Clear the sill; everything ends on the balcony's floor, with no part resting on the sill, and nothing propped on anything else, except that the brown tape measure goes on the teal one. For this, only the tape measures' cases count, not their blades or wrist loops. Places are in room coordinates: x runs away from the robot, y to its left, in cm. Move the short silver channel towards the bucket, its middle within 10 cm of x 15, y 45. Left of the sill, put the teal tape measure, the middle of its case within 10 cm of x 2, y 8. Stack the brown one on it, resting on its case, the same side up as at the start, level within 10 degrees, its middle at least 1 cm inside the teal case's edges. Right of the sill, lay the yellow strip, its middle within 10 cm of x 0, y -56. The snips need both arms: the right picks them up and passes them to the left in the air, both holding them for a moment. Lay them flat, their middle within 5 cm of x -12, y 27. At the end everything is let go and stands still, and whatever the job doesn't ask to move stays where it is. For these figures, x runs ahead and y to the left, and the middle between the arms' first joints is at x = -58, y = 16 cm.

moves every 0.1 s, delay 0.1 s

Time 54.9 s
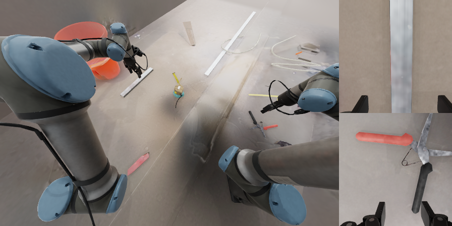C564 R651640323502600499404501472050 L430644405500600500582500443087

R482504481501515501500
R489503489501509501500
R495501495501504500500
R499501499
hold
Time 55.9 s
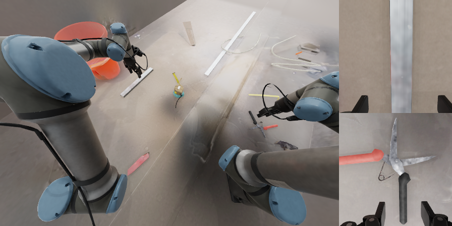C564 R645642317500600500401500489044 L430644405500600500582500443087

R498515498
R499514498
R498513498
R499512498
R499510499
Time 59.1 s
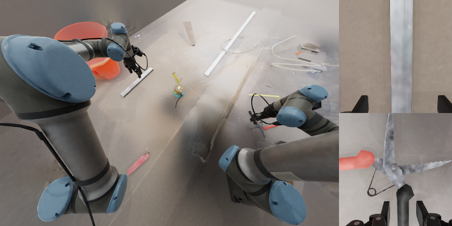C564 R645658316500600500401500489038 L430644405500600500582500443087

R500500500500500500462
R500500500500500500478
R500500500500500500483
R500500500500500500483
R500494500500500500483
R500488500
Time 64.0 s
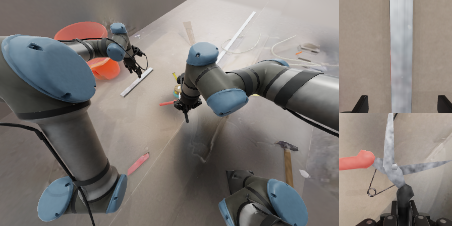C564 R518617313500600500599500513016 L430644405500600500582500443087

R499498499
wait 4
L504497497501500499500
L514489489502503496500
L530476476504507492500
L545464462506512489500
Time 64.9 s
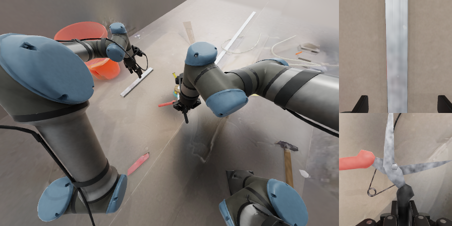C564 R517616313500600500599500515016 L433642403502600501581499441087

L556456449508515486500
L564451436510517484500
L568449424511519482500
L569450414513521481500
L566454408513522481500
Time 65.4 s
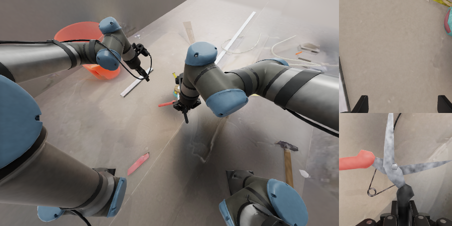C564 R517616313500600500599500515016 L459622376527596511562491422087

L561459404514521482500
L553466406513520484500
L545473412513518485500
L536480425511516487500
L526486441509512490500
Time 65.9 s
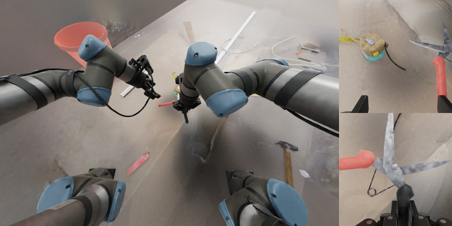C564 R517616313500600500599500515016 L483606335555582516533496406087

L515492463505507494500
L507497483502503498500
L502499496
hold
hold
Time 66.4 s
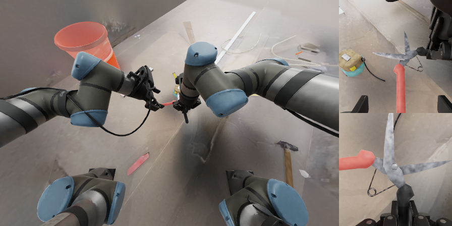C564 R517616313500600500599500515016 L489603323562577516525500403087

hold
L504504501501500500460
L508509502500501500460
L511513502500501500460
L510513502499501500473
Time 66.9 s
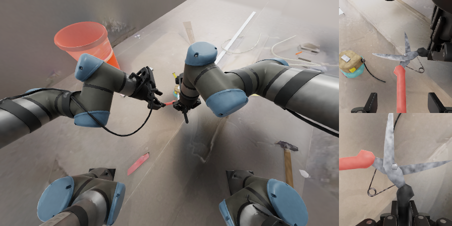C564 R517616313500600500599500515016 L490605323562577516524500403059

L510511502500500500489
L509511502500500500495
L508509502
L505507501
L505507500
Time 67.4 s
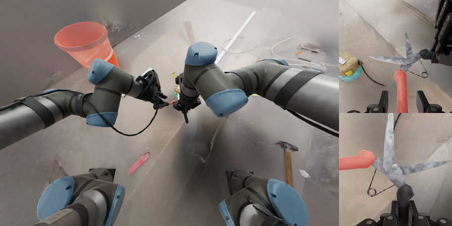C564 R517616313500600500599500515016 L494610324562577516524500403040

L505507500
L505508500
L504506501
L504506500
L504505501
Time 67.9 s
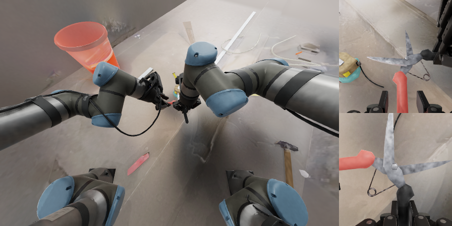C564 R517616313500600500599500515016 L496612325562577516524500403040

L504504501
L503504500
L503504500
L503504500
L502504500
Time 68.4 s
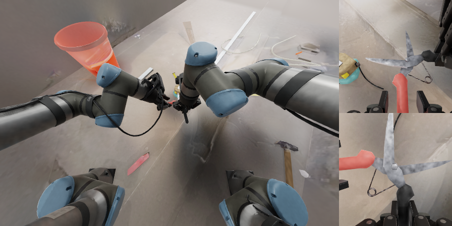C564 R517616313500600500599500515016 L498614325562577516524500403040

L502503500
L502503500
L502503500
L502503500
L502503500
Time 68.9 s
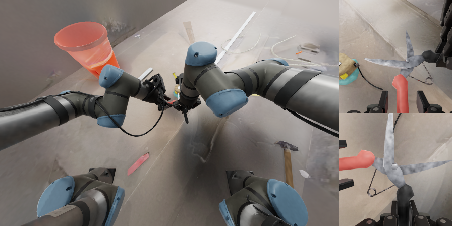C564 R517616313500600500599500515016 L499615325562577516524500403040

L502503500
L502503500
L502503500
L502503500
L502502500
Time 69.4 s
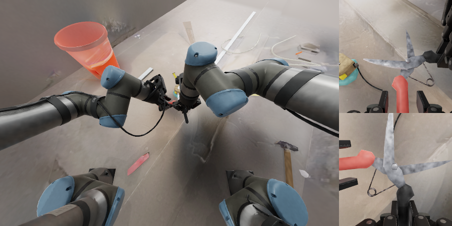C564 R517616313500600500599500515016 L500616326562577516524500403040

L501502500
hold
hold
hold
hold
L500500500500500500460
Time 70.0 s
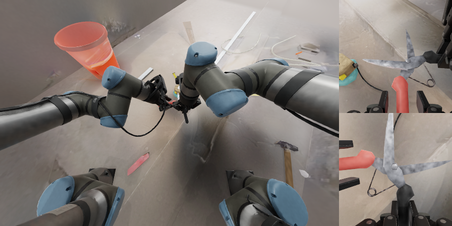C564 R517616313500600500599500515016 L500616326562577515524500403040

L500500500500500500460
L500500500500500500463
L500500500500500500480
L500500500500500500484
L500500500500500500484
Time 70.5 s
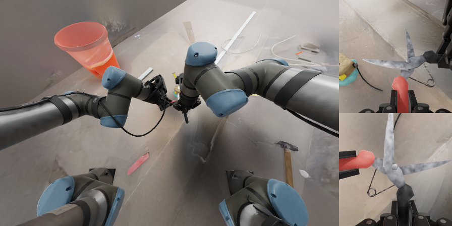C564 R517616313500600500599500515016 L500616326562577515524500403017

L500500500500500500484
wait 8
R500500500500500500523
R500500500500500500523
R500499500500500500523
R500498500500500500516
R500493500
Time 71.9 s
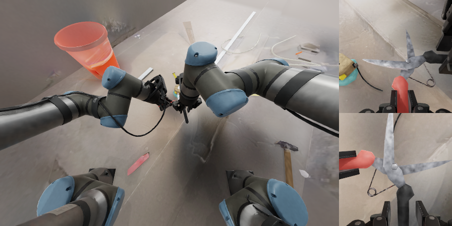C564 R517616313500600500599500515039 L500616326562577515524500403017

R500488500
R500483500
R500483500
R500489500
R500490500
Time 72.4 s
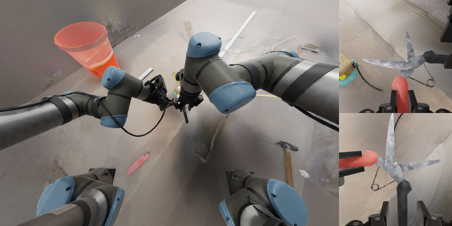C564 R517610313500600500599500515039 L500616326562577515524500403017

R500488500
R500483500
R500483500
R500489500
R500495500
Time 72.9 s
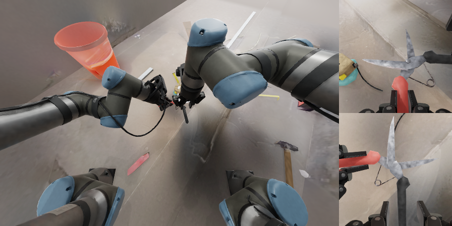C564 R517603313500600500599500515039 L500616326562577515524500403017

hold
hold
L492508506
L471530521500501501490
L443557538
L420575545
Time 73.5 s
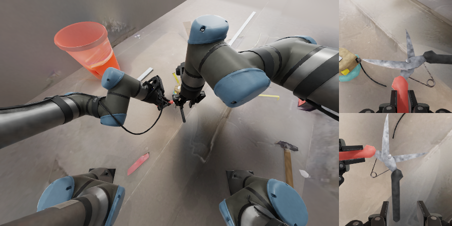C564 R517603313500600500599500515039 L494623330562577515523500403017

L413578538
L421567525500499499490
L446546513
L474521505
L494505502
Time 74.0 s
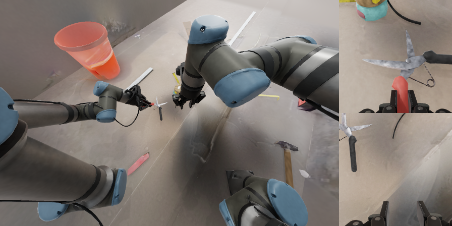C564 R517603313500600500599500515039 L462651343562577515524500403017

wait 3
L500501500
L500503500
L500505500
L500505500
L500504500
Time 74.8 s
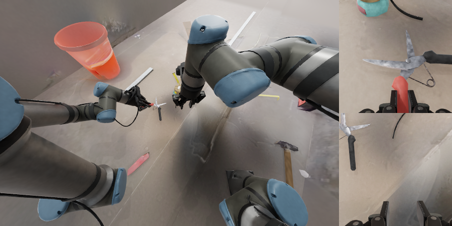C564 R517603313500600500599500515039 L462652343562577515524500403017

L500504500
L500504500
L500504499
L500503499
L500503499
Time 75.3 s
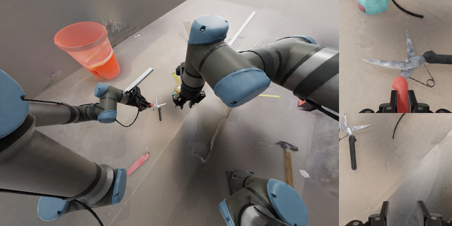C564 R517603313500600500599500515039 L462654343562577515524500403017

L500503500
L500503500
L500504500
L500504500
L500504499
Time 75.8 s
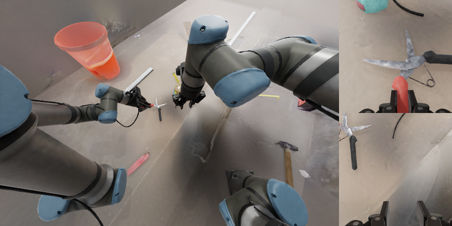C564 R517603313500600500599500515039 L462655343562577515524500403017

L500503499
hold
hold
hold
hold
L500500500500500500534
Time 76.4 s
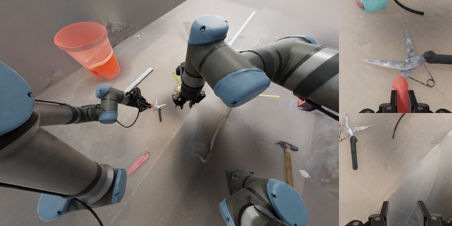C564 R517603313500600500599500515039 L462656343562577515524500403017

L500500500500500500534
L499499500500500500534
L499498500500500500521
L495494499500500500508
L492490498
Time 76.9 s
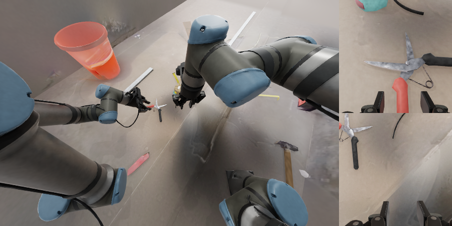C564 R517603313500600500599500515039 L461656343562577515524500403050

L489487498
L489487498
L489487498
L492490498
L493490498
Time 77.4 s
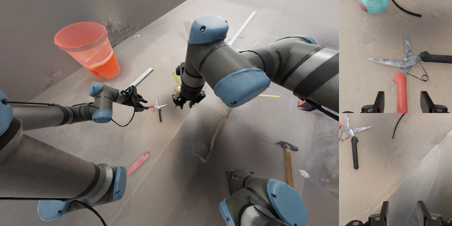C564 R517603313500600500599500515039 L457650342562577515524500403050

L492489498
L489486497
L489486497
L489487497
L493491499
